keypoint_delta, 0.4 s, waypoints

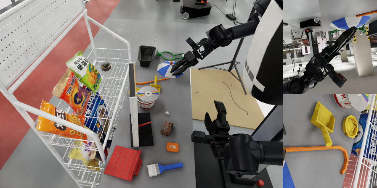R 193 708 880, -76 62 -22, -29 0 96, 23. L 331 656 568, 3 2 100, 15 -99 1, 94. Camera 763, -1 71 70, 100 1 0

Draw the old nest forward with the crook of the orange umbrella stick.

R501503513504506503506506494
